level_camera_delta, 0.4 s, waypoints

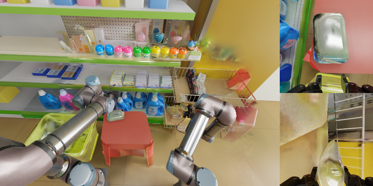R 545 1079 804, 10 56 82, 5 -83 56, 51. L -264 784 549, 1 100 0, 10 -1 -99, 40. Camera 1320, 2 72 69, 100 -2 0

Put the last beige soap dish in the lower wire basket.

R499509503499500500461 L500500500500500500499
